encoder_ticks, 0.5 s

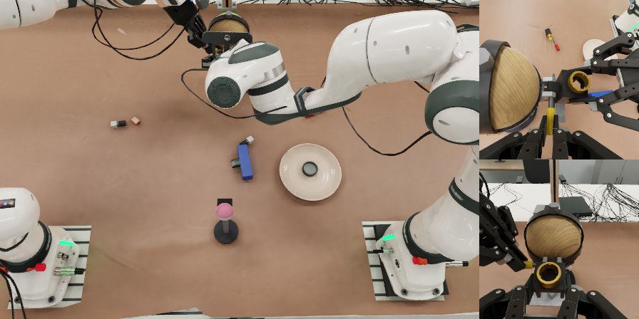R joints 41 20 17 -108 -78 130 111, 502 -4 258, 80 -3 -60, -3 -100 1, 44. L joints 11 43 -56 -88 3 121 53, 543 52 251, -24 -50 -83, -97 4 26, 13. Camera -202 -9 1072, 42 -2 -91, -3 -100 1
2517,2276,2245,814,1159,3522,3317,44,2178,2538,1413,1047,2078,3429,2648,13

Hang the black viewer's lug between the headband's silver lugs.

2522,2282,2244,813,1141,3516,3334,3,2154,2546,1417,1060,2088,3444,2625,0
